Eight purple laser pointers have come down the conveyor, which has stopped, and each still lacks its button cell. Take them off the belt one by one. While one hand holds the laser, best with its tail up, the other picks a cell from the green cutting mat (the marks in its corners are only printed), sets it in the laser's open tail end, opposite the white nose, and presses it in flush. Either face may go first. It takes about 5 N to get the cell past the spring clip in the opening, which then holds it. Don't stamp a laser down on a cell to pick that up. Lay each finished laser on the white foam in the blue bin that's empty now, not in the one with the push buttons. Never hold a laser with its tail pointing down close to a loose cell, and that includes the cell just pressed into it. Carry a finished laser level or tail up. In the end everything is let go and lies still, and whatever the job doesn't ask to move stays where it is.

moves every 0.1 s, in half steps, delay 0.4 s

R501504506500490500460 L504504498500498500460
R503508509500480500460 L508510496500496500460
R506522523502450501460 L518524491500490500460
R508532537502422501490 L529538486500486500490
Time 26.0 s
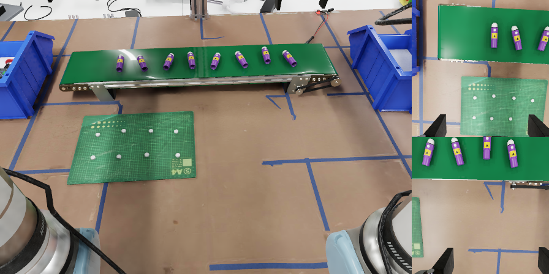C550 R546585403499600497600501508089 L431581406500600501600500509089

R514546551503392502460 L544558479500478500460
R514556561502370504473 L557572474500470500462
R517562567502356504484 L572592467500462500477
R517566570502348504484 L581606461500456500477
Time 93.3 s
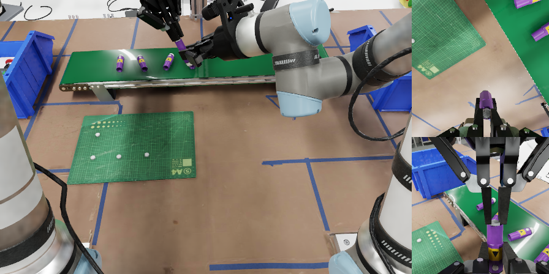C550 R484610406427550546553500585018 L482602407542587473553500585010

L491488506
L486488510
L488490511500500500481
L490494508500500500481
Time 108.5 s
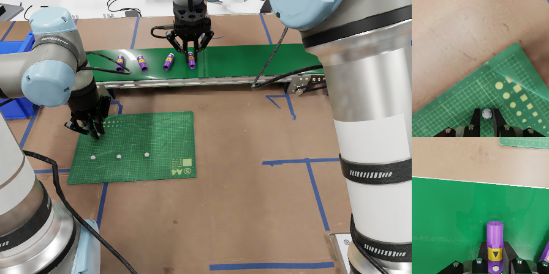C550 R487640440500600500401500486018 L426658383500600499554500584014

R499434497500506500490 L500448500
R499396494500512500490 L500422500
R501386481500540500490 L505380506499500497490
R500386468500564500490 L512348508
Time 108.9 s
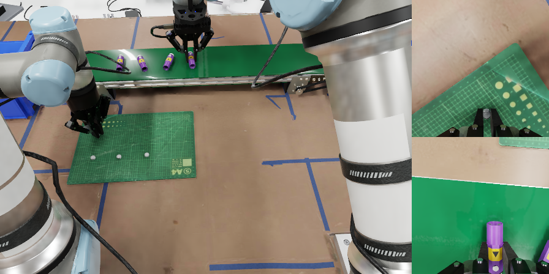C550 R487640440500600500401500486018 L426657383500600500554500584010

R497408452502596501490 L528328519496500492490
R496430439502622504490 L544316528492500487490
R496450429504638512490 L565318543488500482490
R495462423504648522490 L586324555485500475490
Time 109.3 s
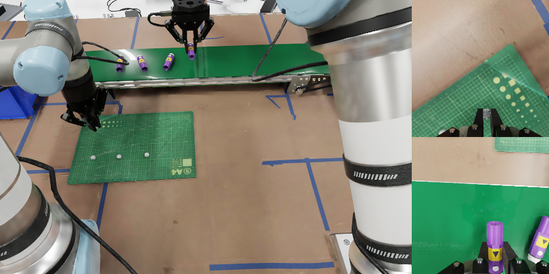C550 R487631439500600500400500492018 L426648383500600500554500584010

R495468423507648539490 L606338568482500470490
R493470422509648550490 L622352580479500466490
R493472425508640569490 L634366588476500464490
R493472425509634582490 L641376592476500461490
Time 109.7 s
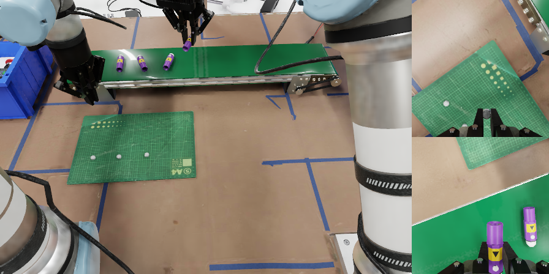C550 R487621433498600501407498538018 L431628386505600497554500584010

R493470425505626595490 L644382594474500460490
R495470426501618605490 L644386594474500460490
R495468426494608615490 L642408579476500464490
R495466426488600620490 L640428565478500468490
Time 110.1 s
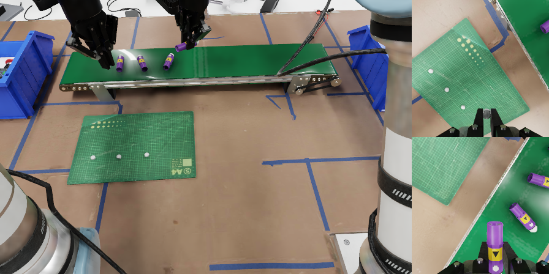C550 R486618424482598511448481584018 L444609395518598489554500584010

R496468429484584615490 L626464539484500474490
R497468434481570608490 L615492516488500482490
R499474446483550588490 L589510501492500487490
R501482457485536567490 L566520492496500492490
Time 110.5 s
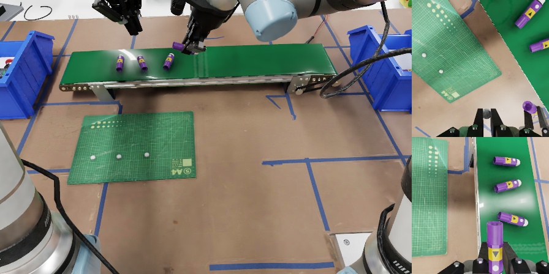C550 R485615416453583529507470595018 L462595406533592479554500584010

R502488470489522544490 L543518493
R502494480493512527490 L525514495
R501496488495506514490 L514512497
R500498493498502506490 L506508499
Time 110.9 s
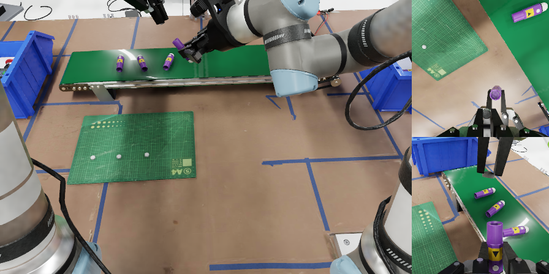C550 R484611409432559543546489588018 L475593409541587474554500584010

R501500496 L503506499
L503506499
L503504499
hold
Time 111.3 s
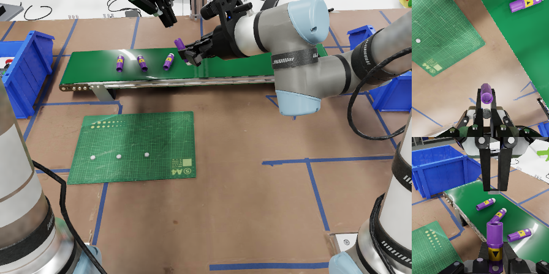C550 R484610406427551546553499585018 L479594409542587474554499584010

hold
hold
hold
hold
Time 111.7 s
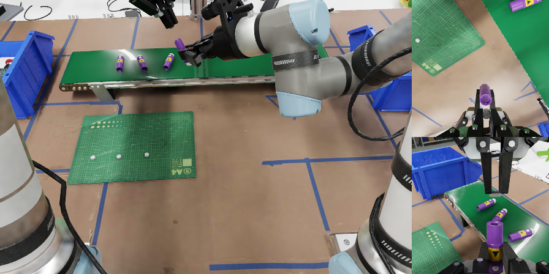C550 R484610406427550546553500585018 L479594409542587473554500584010

L501510498
L505520496
L509530494
L510538492
L510536492
L510530492
L509524494
L509520494
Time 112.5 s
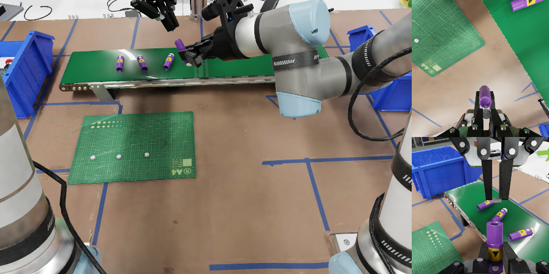C550 R484610406427550546553500585018 L480597408542587473554500584010

L508514496
L504510498
L503506499
hold
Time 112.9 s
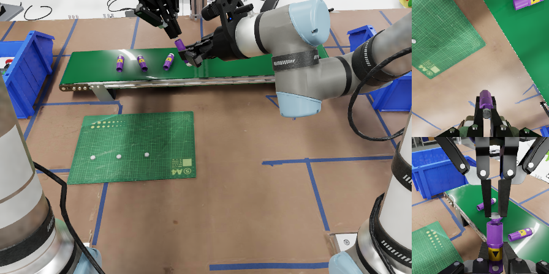C550 R484610406427550546553500585018 L481600407542587473554500584010

hold
hold
hold
hold
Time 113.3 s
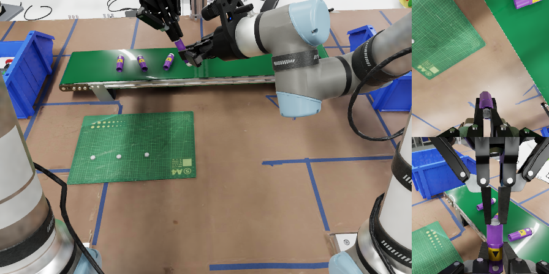C550 R484610406427550546553500585018 L482602407542587474554500584010

L501500498499500502514
L501500498499500502509
L499500497499500502509
L501500498500500500509
L497496501500500500507
L493490503
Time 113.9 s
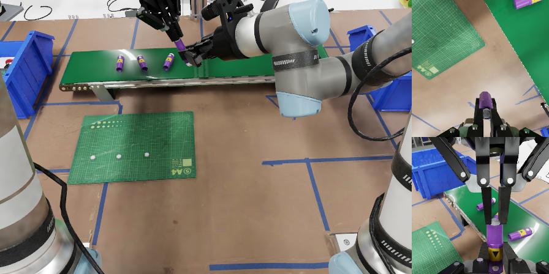C550 R484610406427550546553500585018 L482602407542587474553500585010

L488490506
L486490510
L488492511500500500481
L490494508500500500481
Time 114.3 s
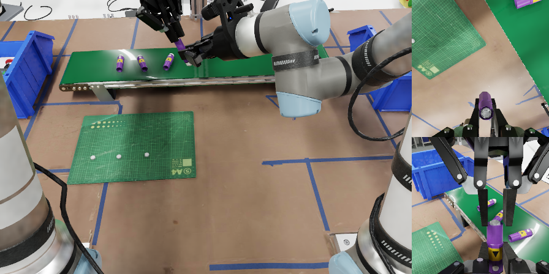C550 R484610406427550546553500585018 L482602407542587473553500585019

L494500505500500500481
L498502503
L500506500500500500490
L503508499
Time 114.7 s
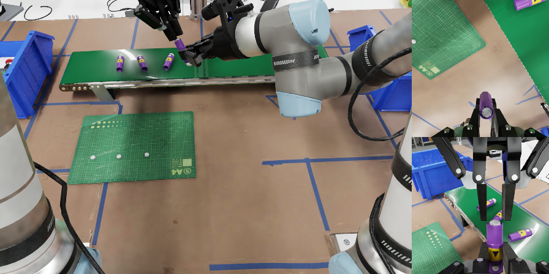C550 R484610406427550546553500585018 L481601407542587473553500584019

L504510498
L505512496
L504510498
L504508498
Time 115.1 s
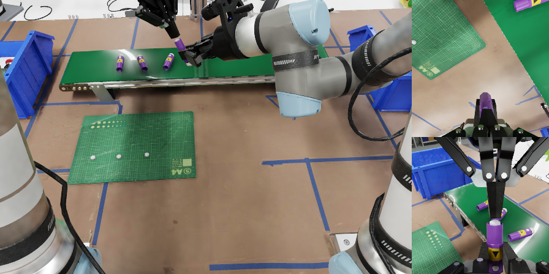C550 R484610406427550546553500585018 L481601408542587473554500584000

L501504498
hold
hold
hold
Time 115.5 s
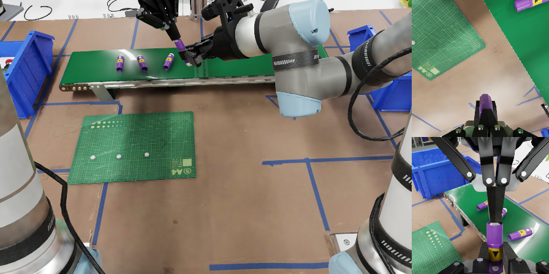C550 R484610406427550546553500585018 L481602408542587473553500584000

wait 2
L496492502
L492482504
R512498504501500498490 L488478506
R526500508499500494490 L486476510
R565502518497498486490 L475472515
R600506528496494478490 L468468519
R647506541494492467490 L462472513503500502500
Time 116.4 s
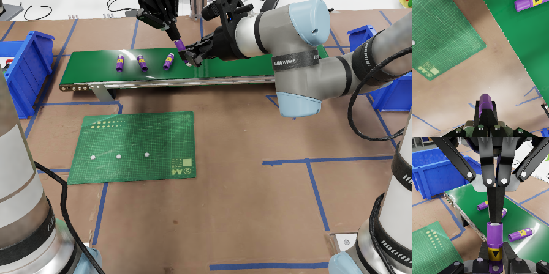C550 R484610406427550546553500585018 L481602407542586473554500584000

R682506550493488461490 L457476507504500505500
R707506556492486455490 L456492487506500509500
R721504560491484453490 L454504471509500511500
R728504560490482452490 L451524447511500515500
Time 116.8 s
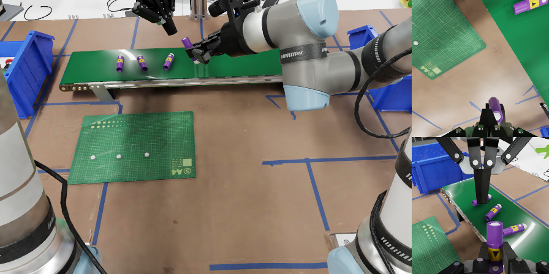C550 R490610408429554545552497585018 L479599409542586473554500584000

R733504561490482452490 L447540429514500519500
R734504559487480452490 L441552413516500523500
R736504559487480452490 L436562400516500526500
R736502559487478452490 L431566392520500528500
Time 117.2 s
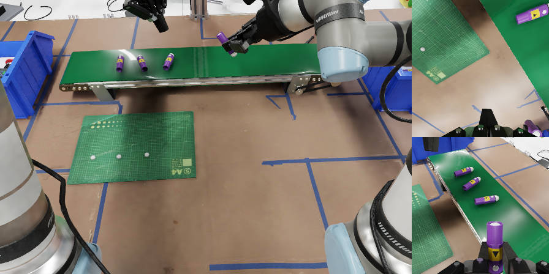C550 R514611415437567540547491588018 L474598408540588474554500584000

R736502559484478453490 L429570388518500530500
R736504559484478453490 L428572387520500531500
R736504559483476454490 L429572385520500531500
R736504559480476455490 L430576386518500530500
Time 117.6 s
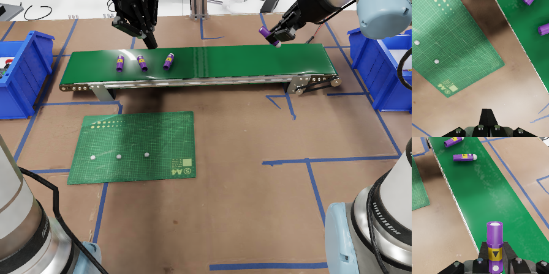C550 R541611423450580533537486592018 L467604398531593480554500584000

R736504559480476455490 L432580387520500528500
R736504559479476456490 L436590395518500527500
R738504560479476456490 L439600402516500526500
R736510559478474458490 L449608416514500522500
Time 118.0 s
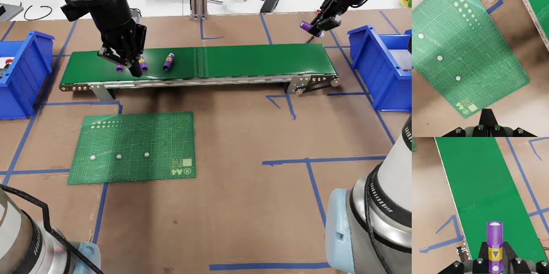C550 R570611431464590524526485596018 L459613384519597487554500584000

R732514558478474458490 L455612428514500519500
R705544552479478464490 L465608445510500514500
R681572545480480469490 L475604459508500510500
R634622532484486477490 L482590473505500506500
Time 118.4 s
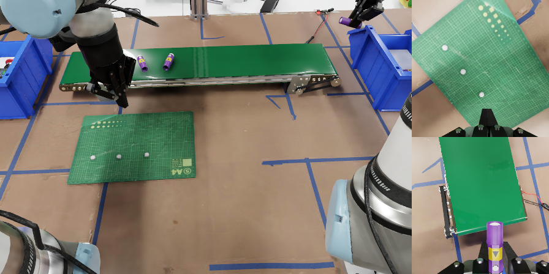C550 R598611439480597514513489598018 L451623372508599494554500584000

R595662522487490484490 L488580482
R560678512492494490490 L492560490
R534682504495496494490 L495544494
R518658498 L497528498
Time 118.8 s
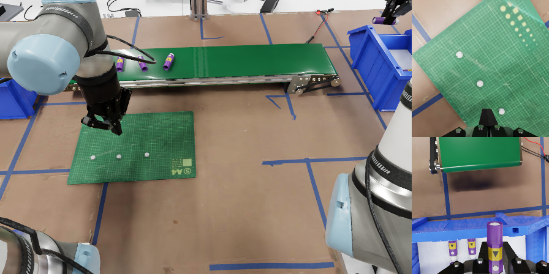C550 R623616446495600504502496600018 L447637364502600499554500584000

R508632496 L498516499
R503602495 L497508501
R502578494 L497504501
R501552496
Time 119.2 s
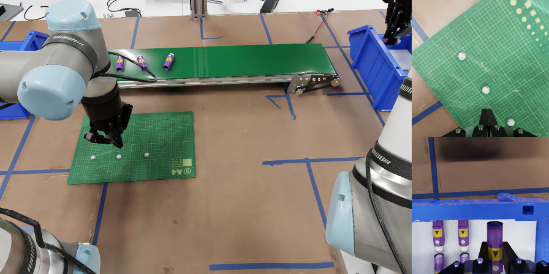C550 R632635449500600501499499600018 L446645363501600500554500584000

R501534496
R501520496500500500515 L497500501501500503526
R501512496500500500515 L500500500501500503526
R501508496500500500515 L500498500500500500526
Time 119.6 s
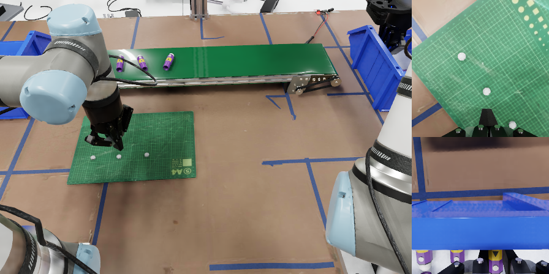C550 R632648449500600500499500600018 L446646362501600500554500584000

R501504496497500501515 L502498501500500500526
R502502497497500501508 L502498501500500500516
hold
hold
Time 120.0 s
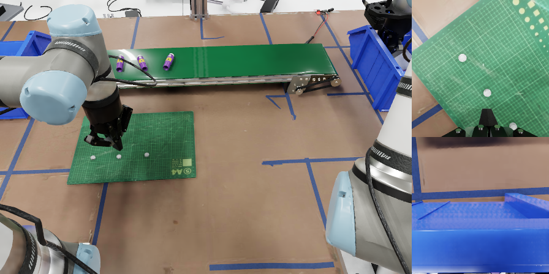C550 R632651449500600501498499600021 L445646362500600500554500584005

hold
hold
hold
hold
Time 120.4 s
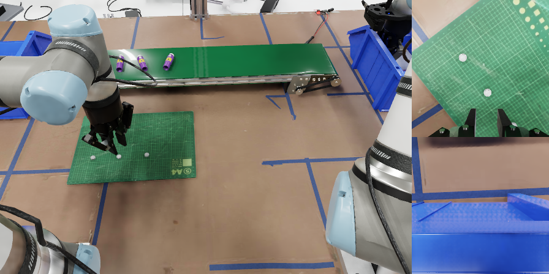C550 R632652448500600500498500600033 L445646362500600500554500584026

hold
hold
R497486501
R497472501
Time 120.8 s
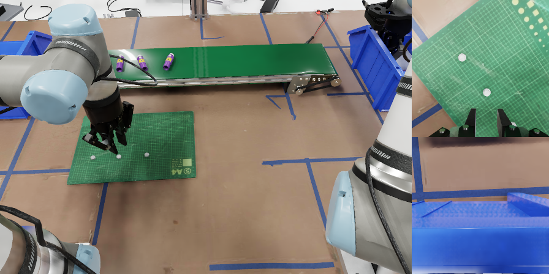C550 R633651448500600499498501600033 L446646363500600500554500584026

R497432501
R499392502
R493348500
R487316501503498499500
R458316498503490499500
R431328498502484501500
R381370496500472500500
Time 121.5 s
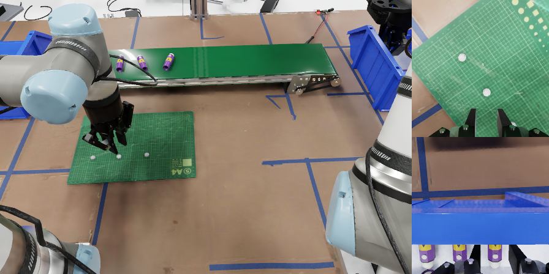C550 R633645448500600499498501600033 L446646363500600500554500584026

R343410496500462500500
R308450494500454500500
R286478493500448500500
R273498491500444500500
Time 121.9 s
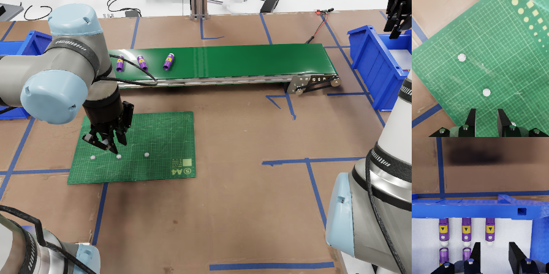C550 R629624448500600500495500600033 L446646363500600500554500584026

R265508491500444500500
R263514492500442500500
R260516492500442500500
R260518492500442500500
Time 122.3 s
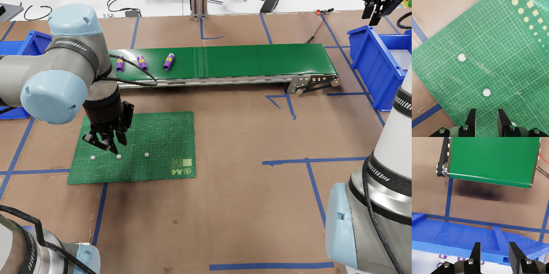C550 R608616448500600500478500597033 L446646363500600500554500584026

R260520492500442500500
R262518493500442500500
R260518492500442500500
R260518492500442500500
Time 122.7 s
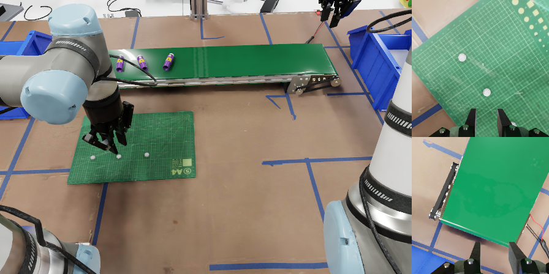C550 R579617447500600500455500589033 L446646363500600500554500584026

R260520492500442500500
R260520492500442500500
R260520492500442500500
R260520492500442500500
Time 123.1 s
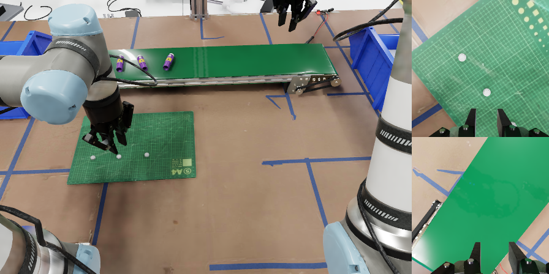C550 R551619447500600500435500576033 L446646363500600500554500584026

R258520491500442500500
R265518491500442500500
R271518490500444500500
R295516490500450500500
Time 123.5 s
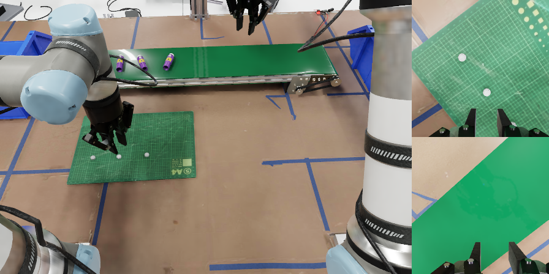C550 R522621446500600500419500558033 L446646363500600500554500584026

R319516492500456500500
R362512492498466499500
R397510494498474499500
R435508496498484499500
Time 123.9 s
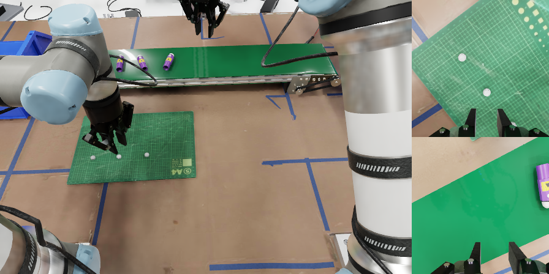C550 R494624446500600500407500537033 L446646363500600500554500584026

R462506495500490500500
R478504497
R489502498
R494502498
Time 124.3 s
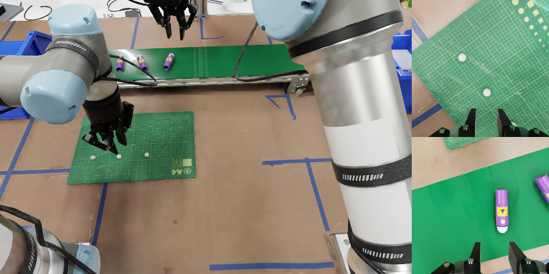C550 R476625445500600500403500522033 L446646363500600500554500584026

hold
hold
hold
hold
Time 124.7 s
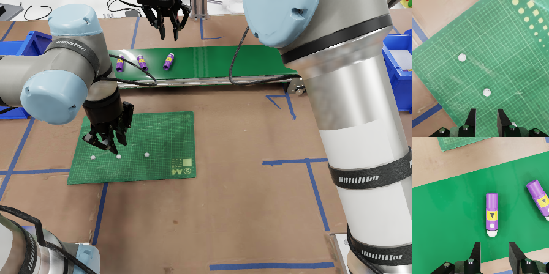C550 R472625445500600500402500519033 L446646363500600500554500584026

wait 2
R500510493 L496510502
R499522484 L495520504
R496546471 L489540509
R492562458 L485558511
R493568461 L488558511
R494568467 L489556509
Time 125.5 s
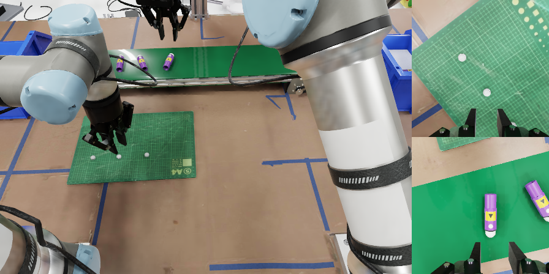C550 R472626445500600500402500519033 L445646363500600500554500584026

R494560477 L494546505
R497550486 L496538502
R498534492 L497528501
R499524494 L498518499
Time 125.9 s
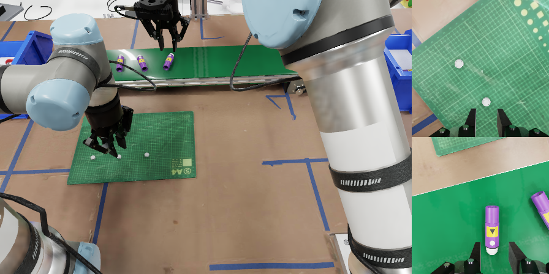C550 R471633441500600500402500519033 L444652364500600500554500584026

R499514497 L498510499
R501506498 L498506499
hold
hold
